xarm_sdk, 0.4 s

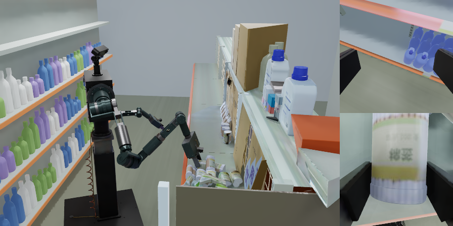R 507 -668 34, 33 -19 -93, -52 -86 -1, 49. L 602 422 -209, 75 2 -67, 2 -100 -1, 80. Base. Head -31 36. Camera -75 -2109 885, 26 90 -34, 96 -28 0
right.set_servo_cartesian([506.5, -668.5, 34.0, -179.4, -22.2, -31.3])
right.set_gripper_position(518)
left.set_servo_cartesian([602.0, 421.8, -209.2, -179.1, -48.3, 0.3])
left.set_gripper_position(850)
base.move(0.0, 0.0, 0.0)
head.move(-31.0, 36.0)

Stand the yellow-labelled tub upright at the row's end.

right.set_servo_cartesian([511.1, -637.2, 38.8, -179.3, -21.9, -27.1])
right.set_gripper_position(58)
left.set_servo_cartesian([602.0, 421.8, -209.4, -179.1, -48.3, 0.3])
